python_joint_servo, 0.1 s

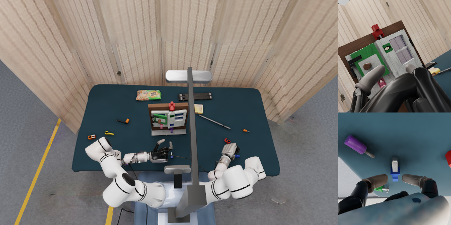R joints 23 -105 7 -104 -33 112 -99, 262 -391 37, -9 -63 -77, 99 -14 0, 25, tips 14 95 118, 4 120 150, -8 78 94, -25 82 77, -43 76 77. L joints -52 -90 19 -75 120 79 151, 296 49 204, 88 -38 28, -22 -86 -47, 32, tips 19 94 118, 44 121 142, 34 75 79, 51 74 70, 61 80 51. Camera -129 49 1255, 51 -2 -86, -2 -100 0
right.servo_j([0.405, -1.835, 0.116, -1.821, -0.568, 1.955, -1.721])
right.gripper.move(0.025)
right.move_thumb(0.014, 0.095, 0.118)
right.move_index(0.004, 0.120, 0.150)
right.move_middle(-0.008, 0.078, 0.094)
right.move_ring(-0.025, 0.082, 0.077)
right.move_little(-0.043, 0.076, 0.077)
left.servo_j([-0.904, -1.577, 0.331, -1.304, 2.088, 1.372, 2.627])
left.gripper.move(0.032)
left.move_thumb(0.019, 0.094, 0.118)
left.move_index(0.044, 0.121, 0.142)
left.move_middle(0.034, 0.075, 0.079)
left.move_ring(0.051, 0.074, 0.070)
left.move_little(0.061, 0.080, 0.051)

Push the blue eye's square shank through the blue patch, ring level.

right.servo_j([0.382, -1.837, 0.132, -1.823, -0.592, 1.940, -1.737])
right.move_thumb(0.014, 0.095, 0.117)
left.servo_j([-0.880, -1.612, 0.325, -1.362, 2.084, 1.373, 2.640])
left.gripper.move(0.038)
